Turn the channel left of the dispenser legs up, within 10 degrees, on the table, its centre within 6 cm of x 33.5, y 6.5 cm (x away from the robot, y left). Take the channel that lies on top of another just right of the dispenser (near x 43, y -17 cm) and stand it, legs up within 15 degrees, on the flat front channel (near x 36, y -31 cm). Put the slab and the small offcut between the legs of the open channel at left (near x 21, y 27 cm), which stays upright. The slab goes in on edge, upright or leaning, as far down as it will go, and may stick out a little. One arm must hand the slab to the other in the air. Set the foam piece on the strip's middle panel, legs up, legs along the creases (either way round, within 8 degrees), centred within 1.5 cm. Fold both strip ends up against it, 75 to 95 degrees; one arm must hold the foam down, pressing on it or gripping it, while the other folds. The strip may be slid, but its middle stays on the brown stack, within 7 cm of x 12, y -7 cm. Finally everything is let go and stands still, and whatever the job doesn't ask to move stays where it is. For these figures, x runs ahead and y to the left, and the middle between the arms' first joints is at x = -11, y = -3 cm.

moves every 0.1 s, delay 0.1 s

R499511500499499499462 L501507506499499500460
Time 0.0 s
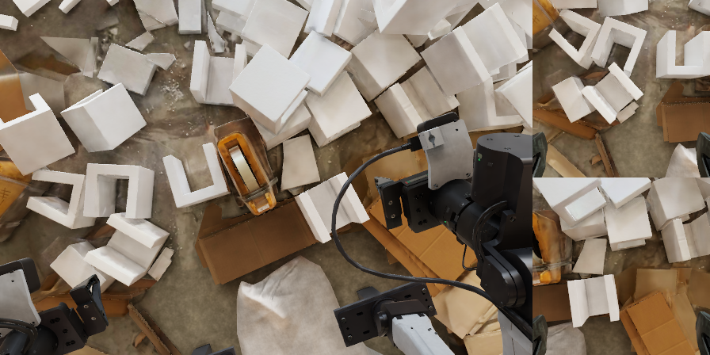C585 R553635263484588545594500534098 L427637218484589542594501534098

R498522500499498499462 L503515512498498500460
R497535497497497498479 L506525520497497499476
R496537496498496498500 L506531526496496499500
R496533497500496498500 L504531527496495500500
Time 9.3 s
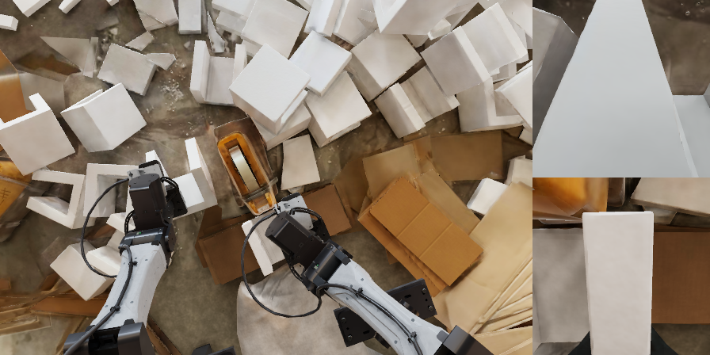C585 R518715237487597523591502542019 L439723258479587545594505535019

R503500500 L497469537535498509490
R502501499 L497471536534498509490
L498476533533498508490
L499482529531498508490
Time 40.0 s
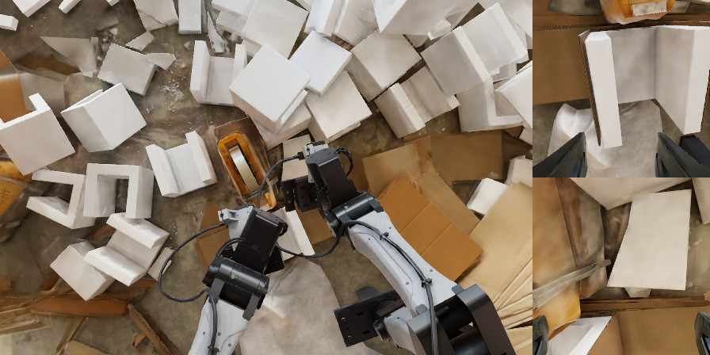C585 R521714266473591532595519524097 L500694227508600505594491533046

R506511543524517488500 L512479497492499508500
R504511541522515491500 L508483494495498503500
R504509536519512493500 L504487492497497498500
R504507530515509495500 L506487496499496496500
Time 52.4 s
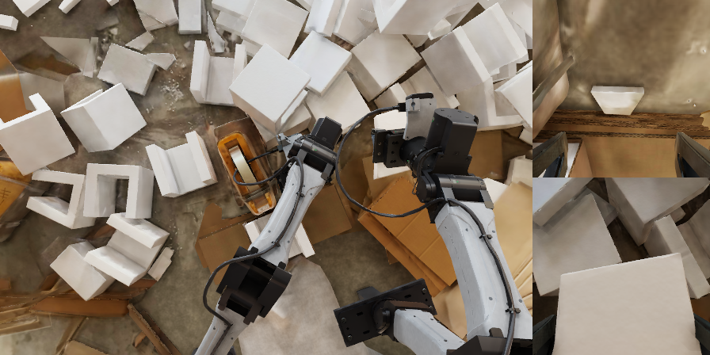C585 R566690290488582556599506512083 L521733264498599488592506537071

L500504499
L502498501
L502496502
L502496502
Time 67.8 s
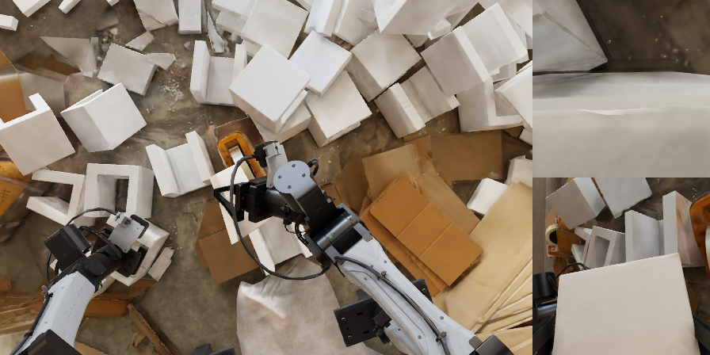C585 R484678258420556523560576523083 L421733227515595526587499451063

L499450493
L497429495500499500500
L501423499503494497500
L508427497503489494500
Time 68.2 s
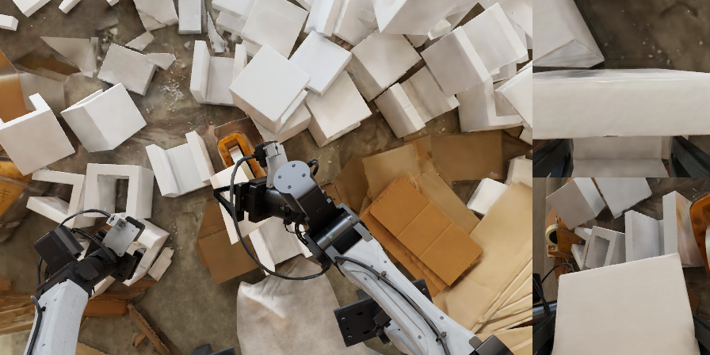C585 R484678258420556523560576523083 L421717228514595527588501452063

L521446492503483488500
L530460491504481484500
L534467493505479483500
L537470494506478482500
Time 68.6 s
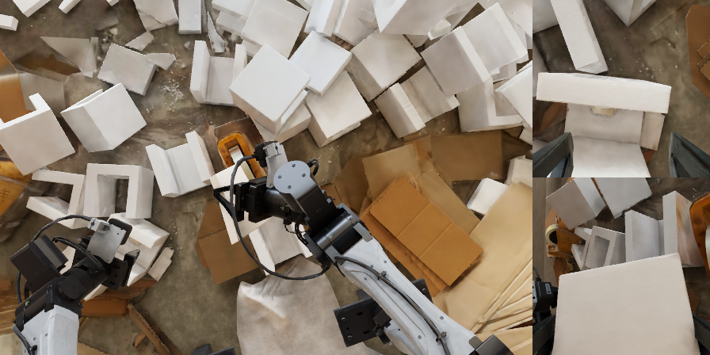C585 R484678258420556523560576523083 L426704225518593533594494468063

L536469497507477482500
L536467500508477482500
L534467501508476482500
L534467501508476482500
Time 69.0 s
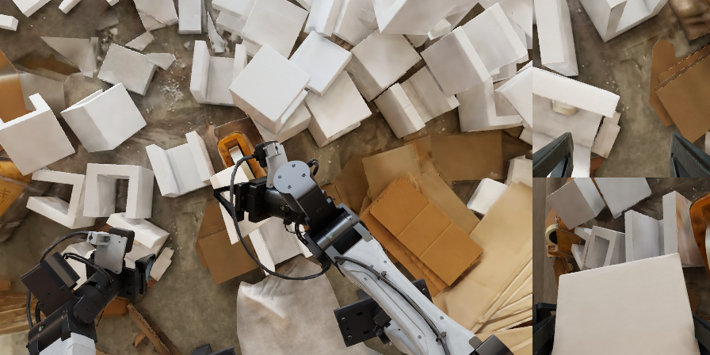C585 R484678258420556523560576522083 L437697223523588542597480489063

L535466502509476482500
L536464503510476483500
L539459504510476483479
L541455504510475483479
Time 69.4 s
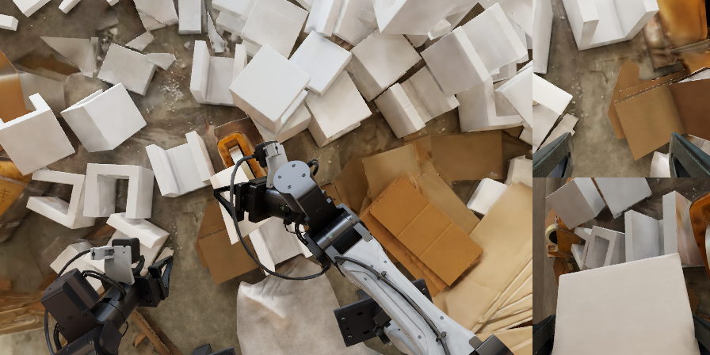C585 R484678258421556523560576522083 L449688222525582552594466508054

L545450504510475483488
L546449502508473483500
L543448501507471484500
L539449501506468484500
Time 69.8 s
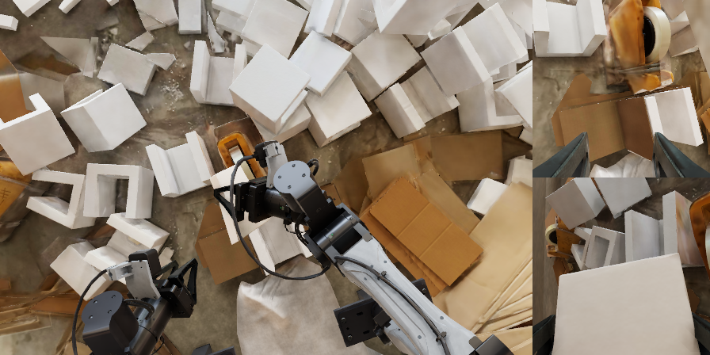C585 R484678258421556523560576522083 L468674222527573563585452519043

L536448505506466484500
L534444510508465483500
L517460515507470488500
L500476518506476492500
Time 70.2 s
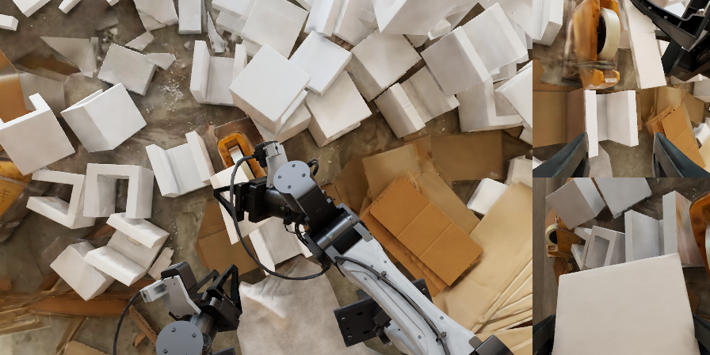C585 R484678258421556523560576522083 L487662221526567569573440531043

L488488520505481496500
L493489518506489498500
L497487516508494499500
L499485515509496499500
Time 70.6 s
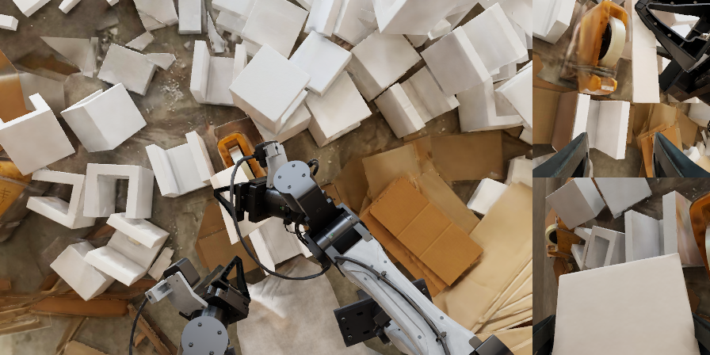C585 R484678258421556523560576522083 L485664225518569570567440543043

L501487514508497499500
L502489514507498500500
L500489511507498500500
L498487509507498500500
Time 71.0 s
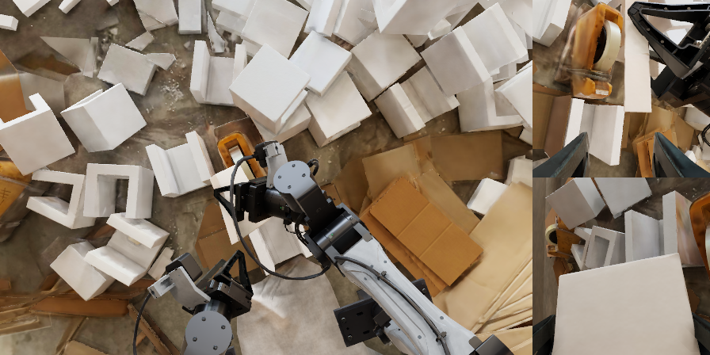C585 R484678258421556523560576522083 L486664227518569570566439543043

L497486507507498500500
L497487506507498500500
L497487506507498500500
L497488506507498500500
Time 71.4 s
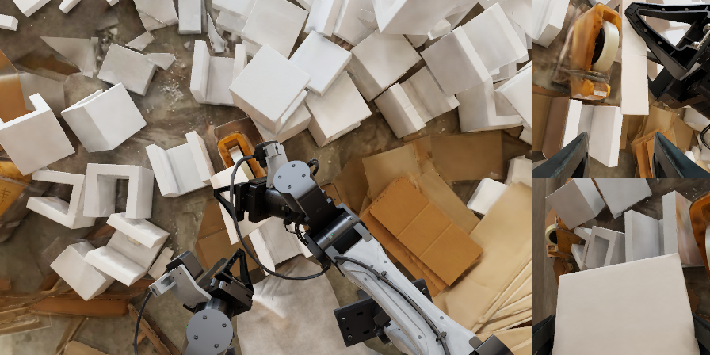C585 R484678258421556523560576522083 L487664228518568571566438542043

L497489505506498500500
L497492503504499501500
L498495502
hold
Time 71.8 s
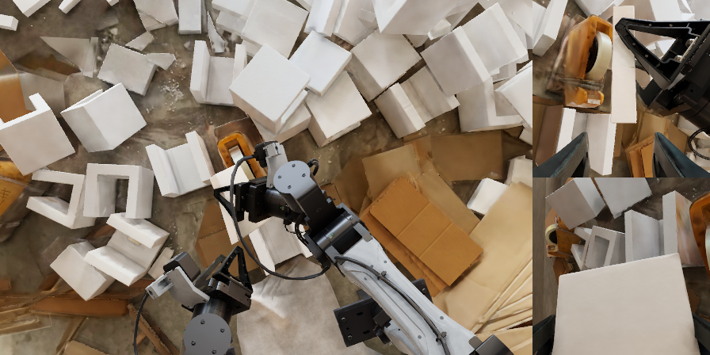C585 R484678258421556523560576522083 L486661229516564575565436541043

hold
hold
hold
L503504509501500500500
L505510518502500500500
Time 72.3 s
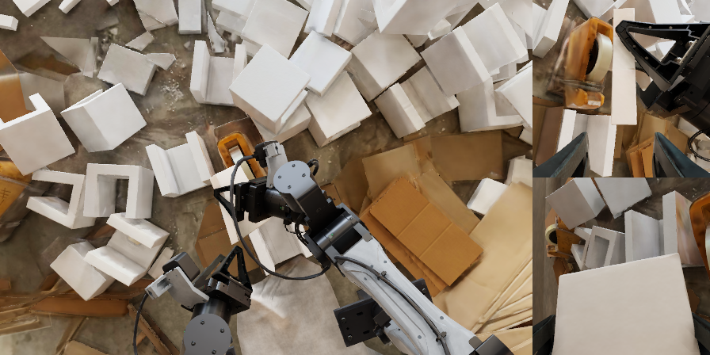C585 R484678258421556523560576522083 L486661230516564575565436540043

L507517524502499501500
L507522526
L505519522
L504514519
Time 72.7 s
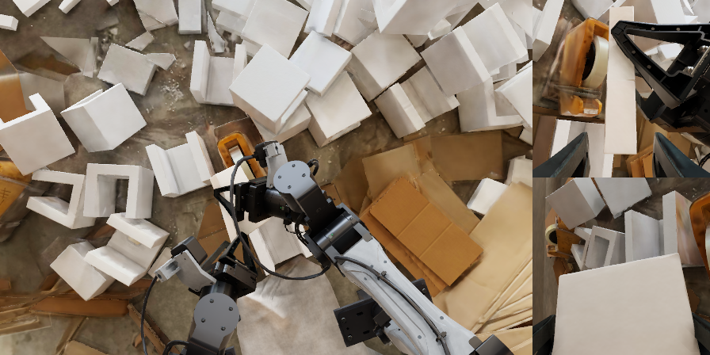C585 R484678258421556523560576522083 L488667236515564575566437541043

L503512516
L502513515
L500511510
L499508506
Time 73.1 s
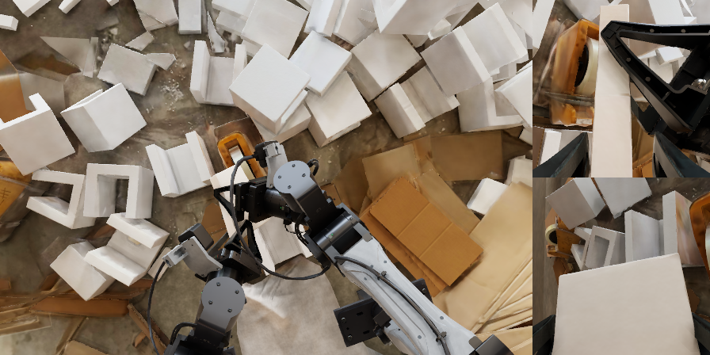C585 R484678258421556523560576522083 L489670241515563576566436539043

L499505502499500500460
L498506501499500501460
L500504501499500500480
L502503502499501499484
